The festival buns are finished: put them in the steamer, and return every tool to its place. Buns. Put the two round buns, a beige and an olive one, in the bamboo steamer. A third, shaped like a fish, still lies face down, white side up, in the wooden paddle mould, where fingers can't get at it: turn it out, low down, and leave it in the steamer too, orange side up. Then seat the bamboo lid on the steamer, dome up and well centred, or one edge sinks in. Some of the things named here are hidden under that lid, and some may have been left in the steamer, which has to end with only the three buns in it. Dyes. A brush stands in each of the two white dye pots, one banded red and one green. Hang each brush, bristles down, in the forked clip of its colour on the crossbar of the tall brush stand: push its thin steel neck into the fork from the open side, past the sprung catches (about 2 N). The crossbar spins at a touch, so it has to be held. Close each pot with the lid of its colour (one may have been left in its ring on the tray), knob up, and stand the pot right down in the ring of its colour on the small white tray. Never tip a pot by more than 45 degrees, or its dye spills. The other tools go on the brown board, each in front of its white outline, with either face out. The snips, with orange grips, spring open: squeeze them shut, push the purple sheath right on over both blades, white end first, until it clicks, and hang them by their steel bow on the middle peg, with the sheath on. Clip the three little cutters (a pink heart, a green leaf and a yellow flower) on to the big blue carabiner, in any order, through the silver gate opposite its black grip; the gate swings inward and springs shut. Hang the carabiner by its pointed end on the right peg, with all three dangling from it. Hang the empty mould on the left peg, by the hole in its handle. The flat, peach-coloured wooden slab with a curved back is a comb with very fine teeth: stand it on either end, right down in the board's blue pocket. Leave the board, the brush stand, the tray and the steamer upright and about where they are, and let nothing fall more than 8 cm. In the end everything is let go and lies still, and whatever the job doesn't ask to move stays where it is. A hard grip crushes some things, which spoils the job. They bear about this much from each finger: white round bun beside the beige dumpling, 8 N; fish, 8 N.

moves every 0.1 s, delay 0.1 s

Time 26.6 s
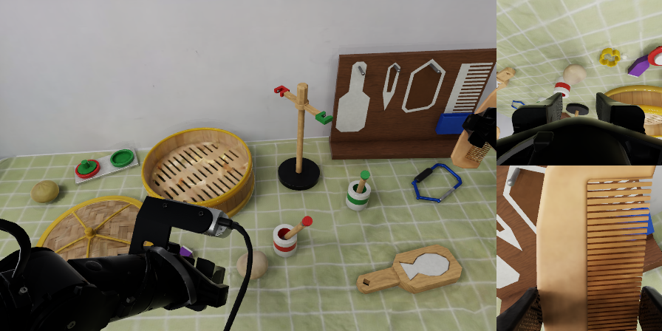C544 R586591359503544590591537479054 L479605311537577551410516542041

R524487529514499485490
R519486531515497484490
R514486536517495482490
R510486541519494480490
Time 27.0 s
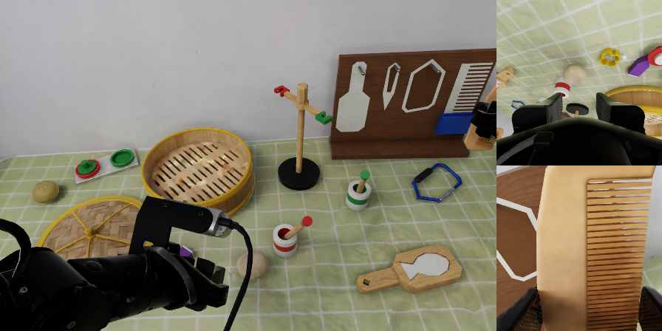C544 R595591369508532594596524483054 L479605311537577551410516542041

R506486541520494480490
R503485529515496485490
R502486524512497489490
R502488521509498493490
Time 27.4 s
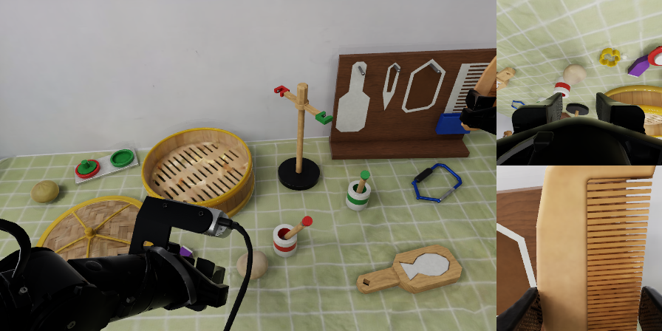C544 R598591381507516599599507492054 L479605311537577551410516542041

R502490520508499494490
R501491517507499496490
R501491515505499498490
R500491513504499499490
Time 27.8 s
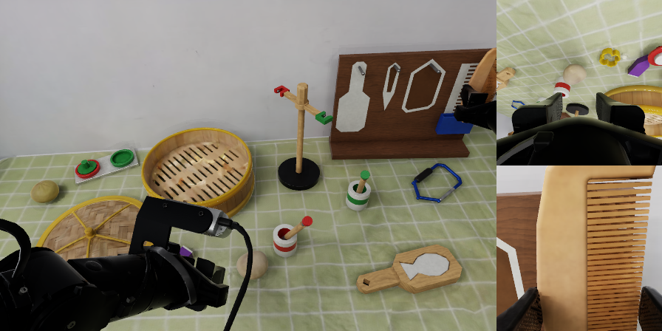C544 R599592388506510599600501493054 L479605311537577551410516542041

R499490509504499499490
R499492508503499499490
R499493508
R499493510
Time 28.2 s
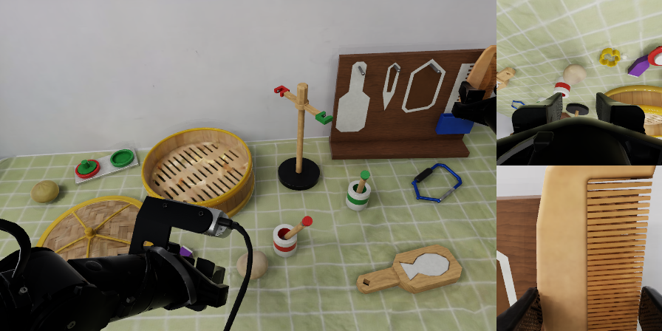C544 R599592391506508599600501493054 L479605311537577551410516542041

R498493510
R498493507
R498492504
R499492502
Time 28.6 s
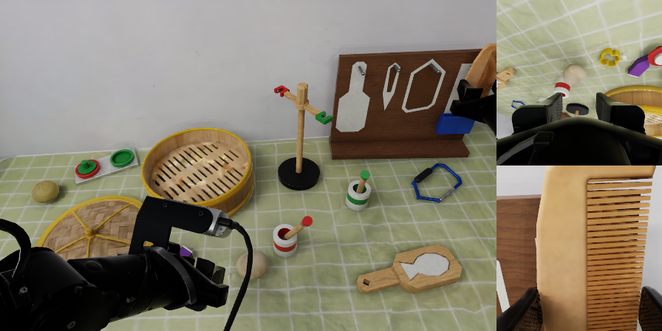C544 R600592393507508599600501493054 L479605311537577551410516542041

R499491502
R499491502
R498491502
R498492501
R499494501
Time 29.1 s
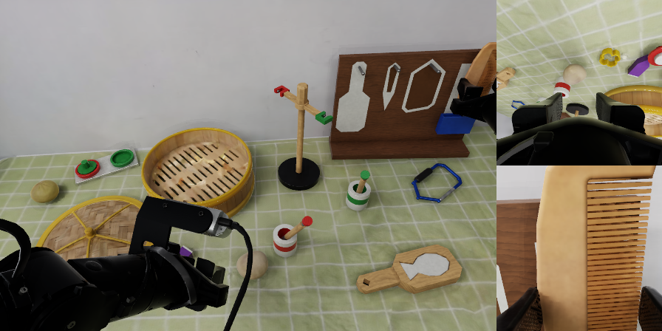C544 R600592393507508599600501493054 L479605311537577551410516542041

R499495500
R499496500
R499496500
R500497500
R500497500
R500497500
R500498500
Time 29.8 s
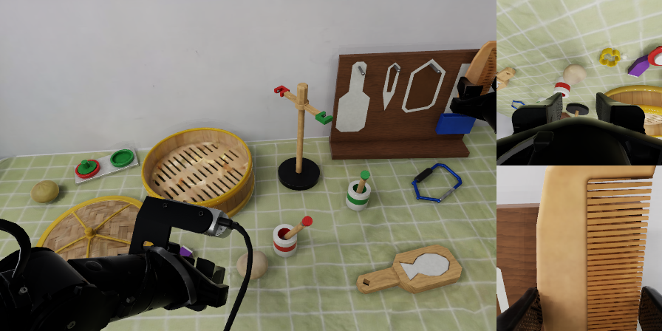C544 R600591394506507600600500494054 L479605311537577551410516542041

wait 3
R499501502
R498503505
R498503505
R497507506
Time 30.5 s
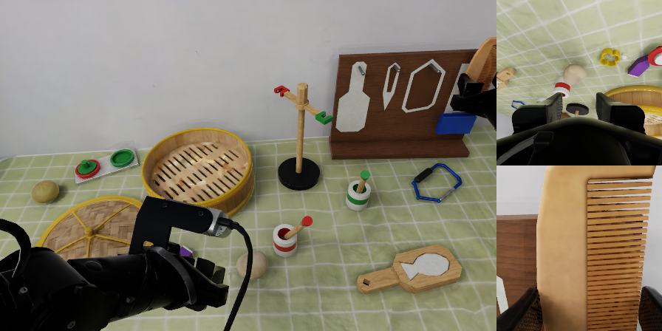C544 R599589394506505600600500494054 L479605311537577551410516542041

R497512507
R498513506
R499512504
R500510502
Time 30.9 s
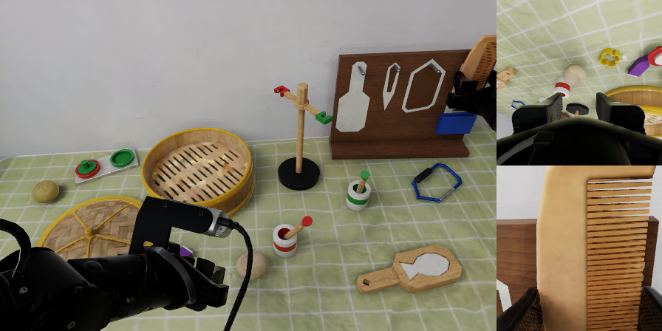C544 R598590396505505600600500495054 L479605311537577551410516542041

R501510501
R501510500
R501510500
R501508500
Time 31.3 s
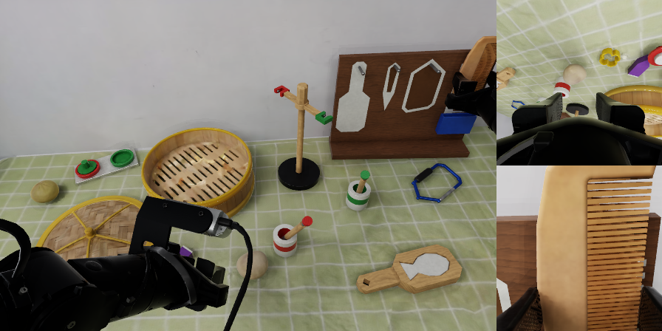C544 R598591396505505600600500495054 L479605311537577551410516542041

R500506500
R500503500
hold
hold
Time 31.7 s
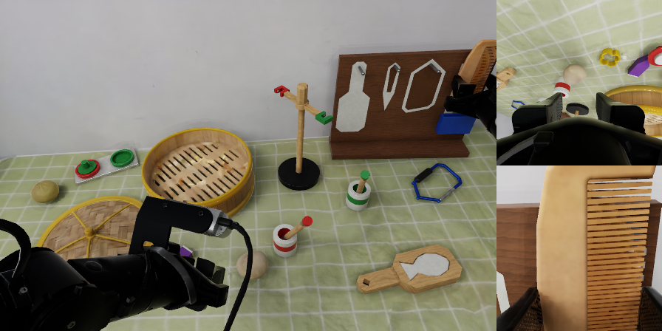C544 R598592396506506600600500494054 L479605311537577551410516542041

hold
R500502499
R501503499
R501504499
R501505498
R501504498
R501504498
R501504498
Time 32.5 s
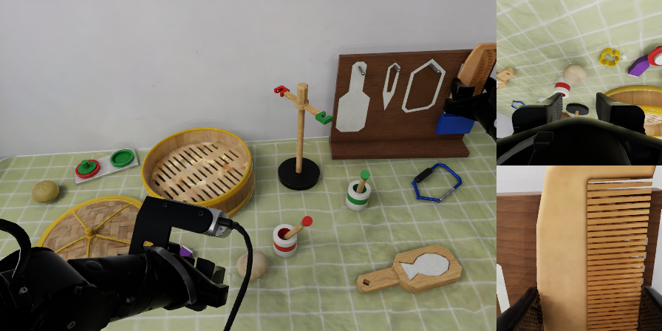C544 R598594396506507600600500494054 L479605311537577551410516542041

R501504498
R501505499
R502506499
R501507499
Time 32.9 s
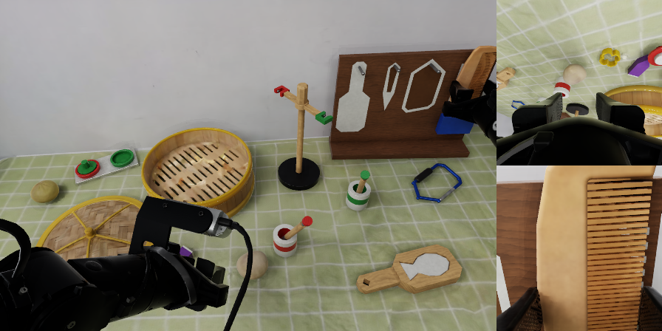C544 R598595396506507600600500494054 L479605311537577551410516542041

R501508499
R501506498
R502507498
R502507498
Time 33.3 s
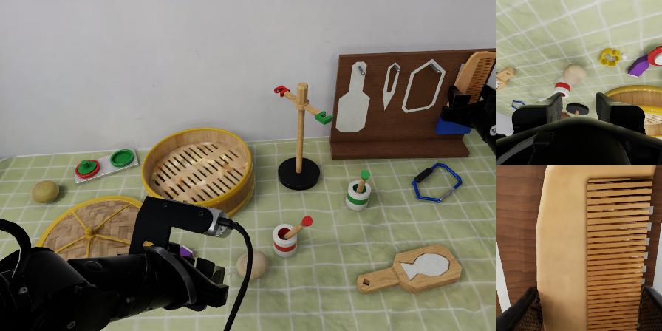C544 R598598396506507600600500494054 L479605311537577551410516542041

R502506499
R501507499
R501507498
R501506498
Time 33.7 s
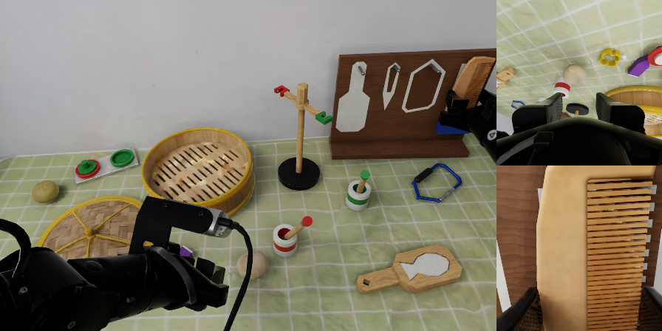C544 R598600396505507600600500495054 L479605311537577551410516542041

R502506498
R502507499
R502507499
R501507499
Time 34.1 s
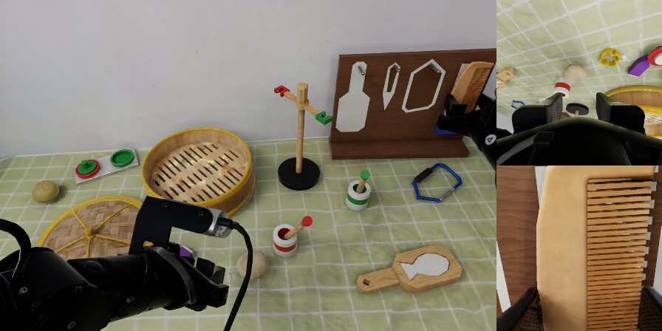C544 R598602396505507600600500495054 L479605311537577551410516542041

R502506499
R502505499
R502502499
R501502499
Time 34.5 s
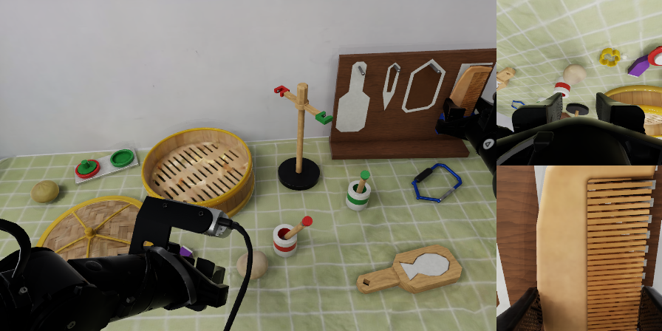C544 R598604396506507600600500494054 L479605311537577551410516542041

R501502499
R501502499
R502502499
R502502499
R501502499
R500502499
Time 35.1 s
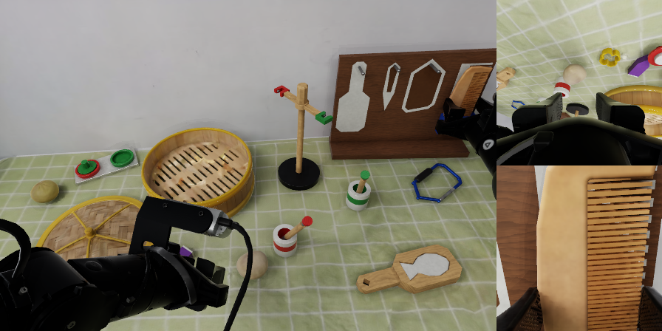C544 R598604396506506600600500494054 L479605311537577551410516542041

hold
hold
hold
hold
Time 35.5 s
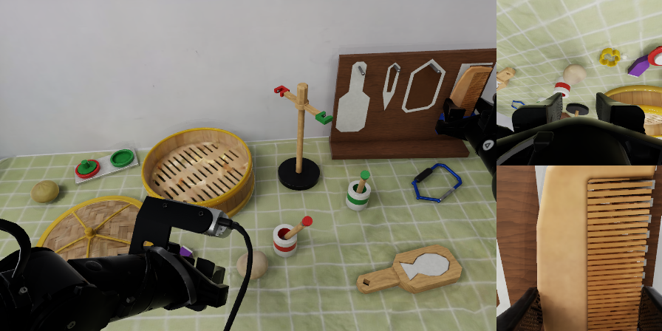C544 R598604396506506600600500494054 L479605311537577551410516542041

R500501499500500500514
R500501499500500500511
R500501500500500500507
hold
